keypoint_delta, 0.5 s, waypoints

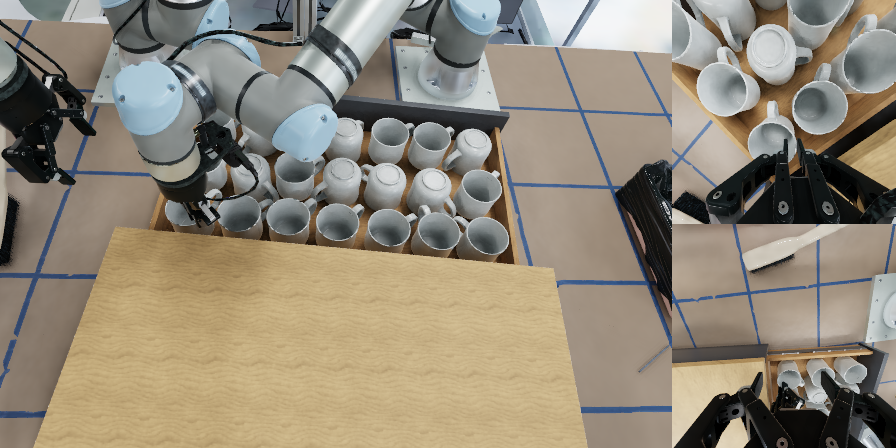R -352 556 416, 17 98 5, 11 -7 99, 87. L -198 687 395, -2 100 5, 71 5 -71, 18. Camera 795, 6 87 49, 100 -7 0

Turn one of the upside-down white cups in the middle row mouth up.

R501500500498500495499499504 L500454500505500495495500505
